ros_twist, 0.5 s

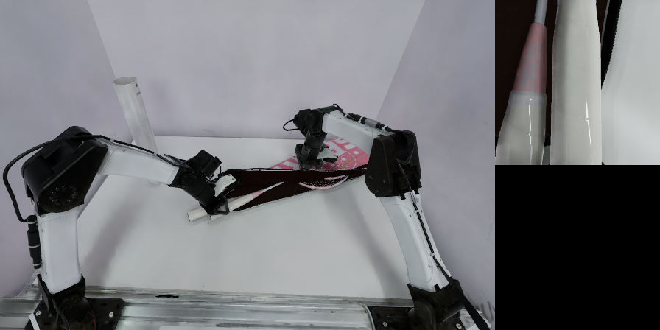R 471 -195 72, 15 4 -99, 97 20 16, 2. L 314 84 34, 17 -47 -87, -82 -56 14, 24. Camera -177 1 658, 75 1 -66, 3 -100 1

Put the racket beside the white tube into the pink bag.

right_twist: {linear: {x: 0.000, y: 0.000, z: 0.000}, angular: {x: 0.00, y: 0.00, z: 0.00}}
right_gripper: {position: 0.000}
left_twist: {linear: {x: -0.003, y: 0.002, z: -0.003}, angular: {x: 0.04, y: 0.05, z: -0.02}}
left_gripper: {position: 0.036}
